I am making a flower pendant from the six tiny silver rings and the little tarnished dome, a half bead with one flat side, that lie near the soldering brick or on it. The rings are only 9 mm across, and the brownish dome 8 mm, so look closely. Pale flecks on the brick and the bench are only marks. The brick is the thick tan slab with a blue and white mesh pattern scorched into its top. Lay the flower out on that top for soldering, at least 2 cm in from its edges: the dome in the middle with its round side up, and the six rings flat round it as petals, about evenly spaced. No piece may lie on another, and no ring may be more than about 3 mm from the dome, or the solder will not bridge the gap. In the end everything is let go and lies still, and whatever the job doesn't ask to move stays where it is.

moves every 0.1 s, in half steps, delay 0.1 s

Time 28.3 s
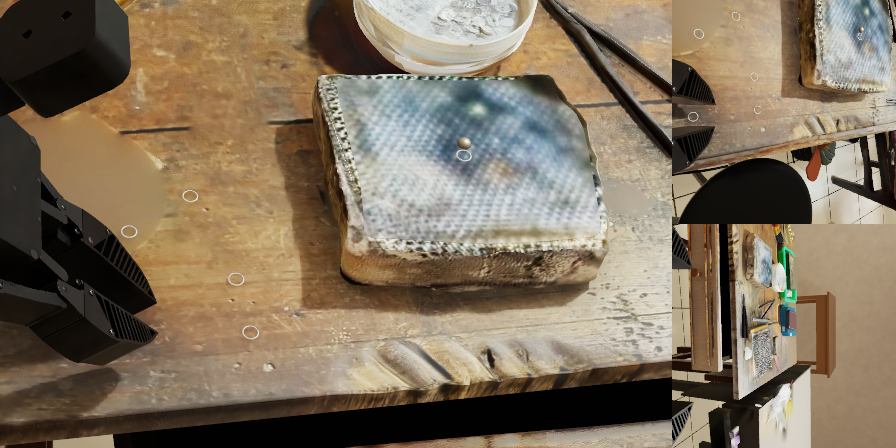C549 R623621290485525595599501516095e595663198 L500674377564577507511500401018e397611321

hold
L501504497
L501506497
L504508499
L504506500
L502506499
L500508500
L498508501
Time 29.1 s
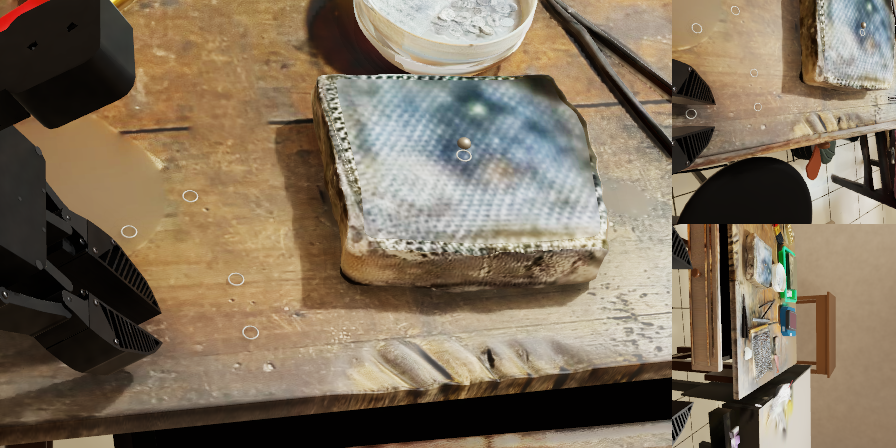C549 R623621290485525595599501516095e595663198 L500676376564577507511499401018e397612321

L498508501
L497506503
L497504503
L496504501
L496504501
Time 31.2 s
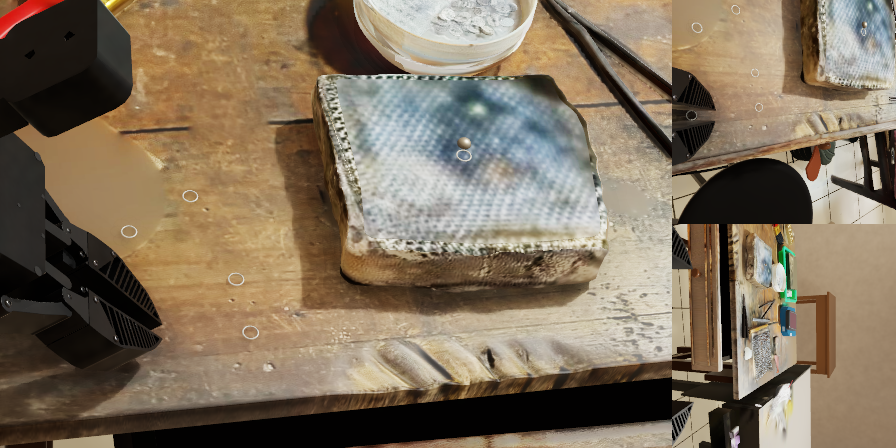C549 R623621290485525595599501516095e595663198 L500676376564576507511500401008e397612321

L497504499
L497504499
L497500499
L497496499
L497484499
L501472497
L506462498
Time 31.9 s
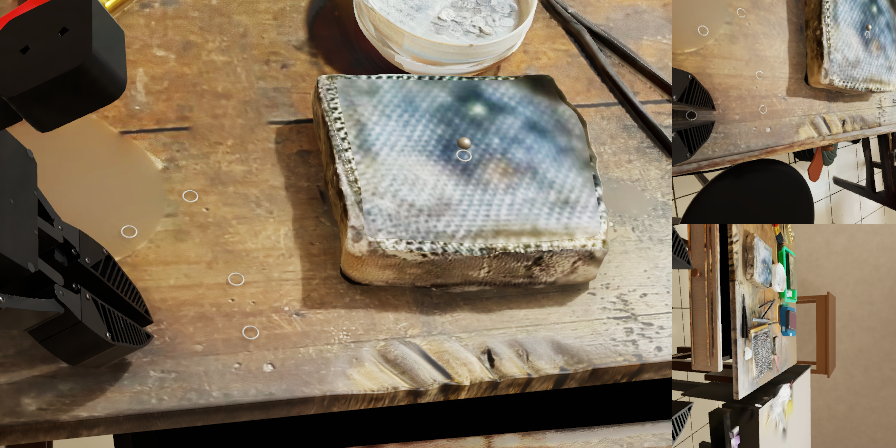C549 R623621290485525595599501516095e595663198 L499676377563577507512499401008e397612321

L509456501
L509456501
L508456499
L510458498
L510470498
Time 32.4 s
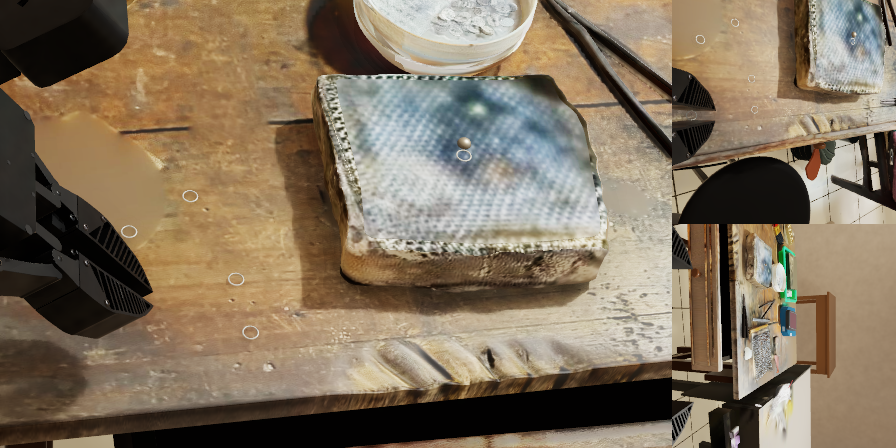C549 R623621290485525595599501516095e595663198 L499669377563577507512499401008e397609321

L510482498
L509488496
L509488496
L506490498
L504494499
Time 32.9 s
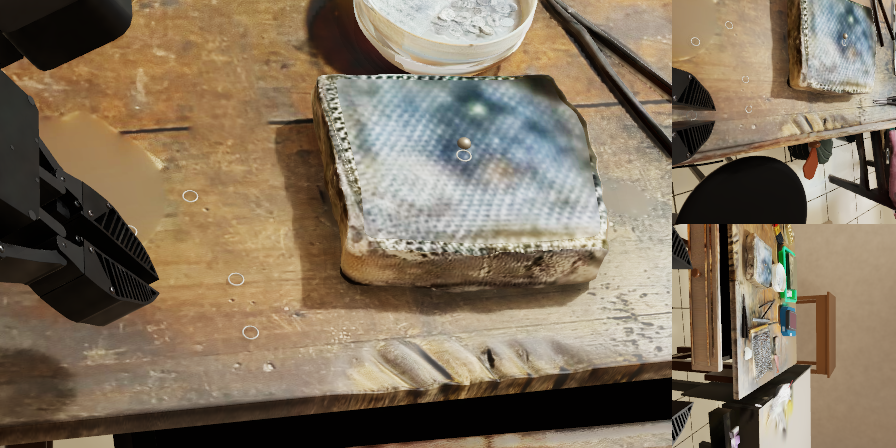C549 R623621290485525595599501516095e595663198 L500667377564577507512500401008e397608321

L502496499
hold
hold
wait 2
L505500507500498500500e506498504
L518498527502492499500e519498516
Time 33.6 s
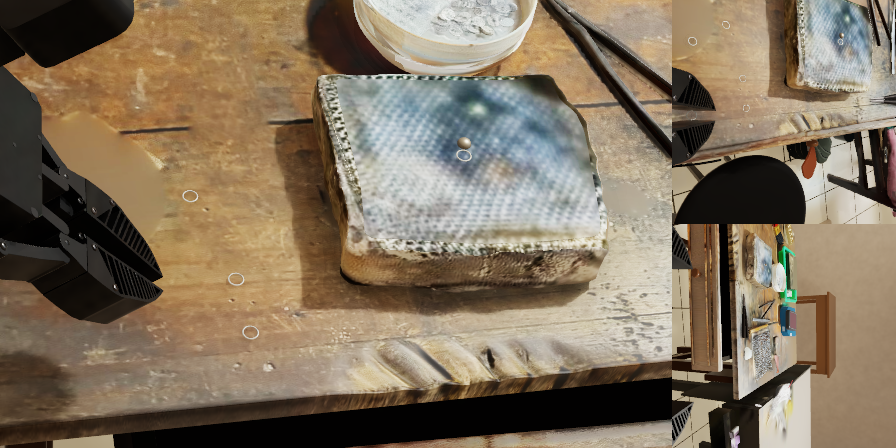C549 R623621290485525595599501516095e595663198 L500666376564576507511500401008e398608321

L533496556502486499500e540498529
L550494577502480499500e560498541
L565492592503474497500e577496547
L575494595503470497500e590498548
L581496594502468499500e602498545
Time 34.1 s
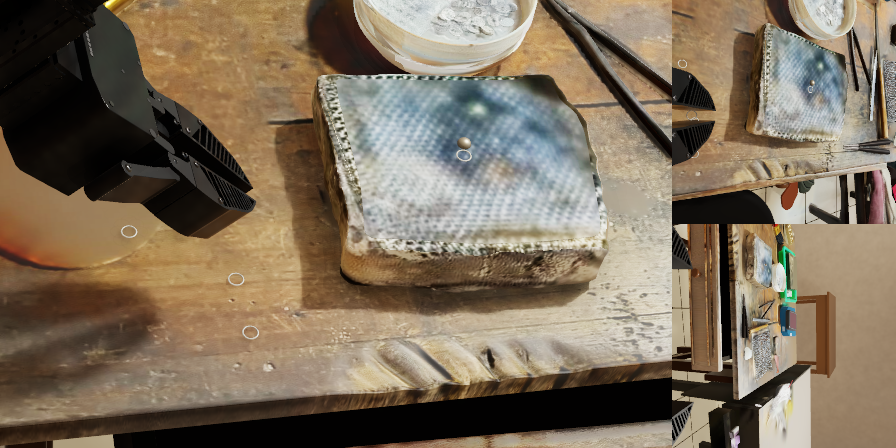C549 R623621290485525595599501516095e595663198 L513664393564575519527502404008e411607330

L588498585500468500500e613500539
L586500573500468500500e615500529
L582504558498468501500e611502520
L576508543496470501500e608502510
L565510528494474502500e597502504
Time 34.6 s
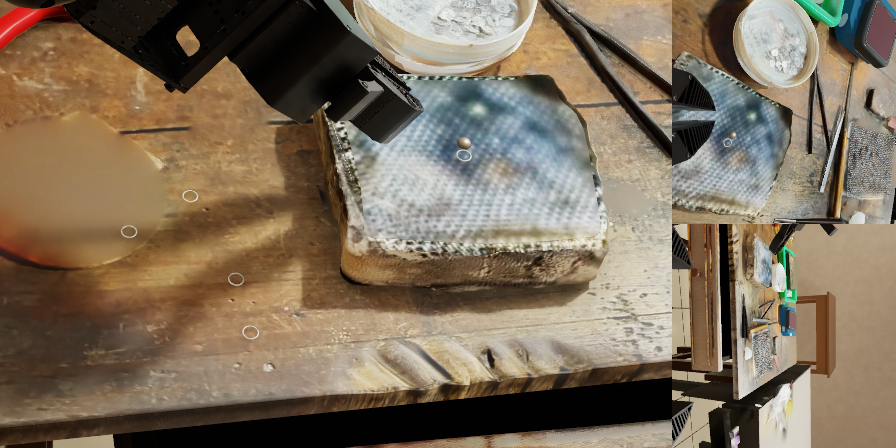C549 R623621290485525595599501516095e595663198 L535663411556574536553501415008e438607338

L550512517494480502500e579502498
L536510509496484501500e559502496
L519508505499490503500e535502497
L503506503e514502498
L497504503
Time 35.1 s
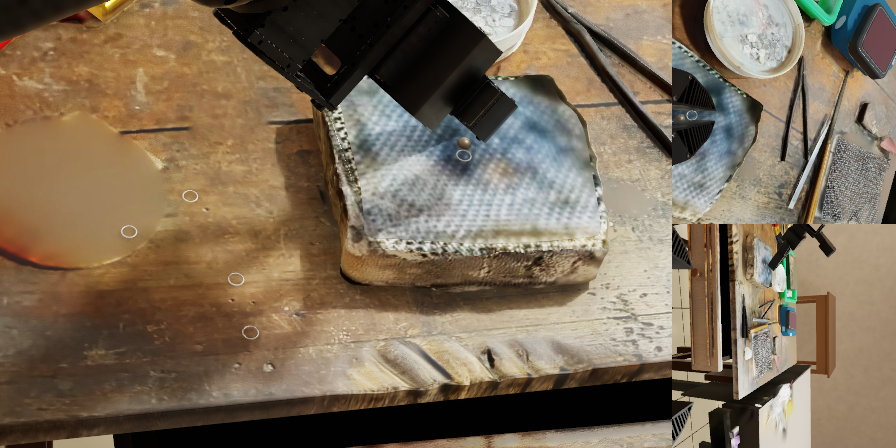C549 R623621290485525595599501516095e595663198 L546665414550576541564500423008e455607337

L495504504
L495504504
L496504501
L496504501
hold
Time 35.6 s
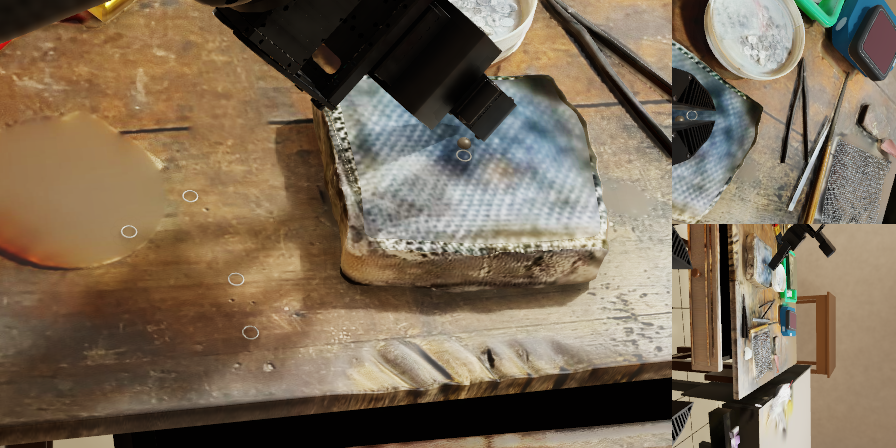C549 R623621290485525595599501516095e595663198 L546665414549576541564500423008e455607337

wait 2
L498504501
L498506501
L498508501
L499508503
L498508501
L500504500
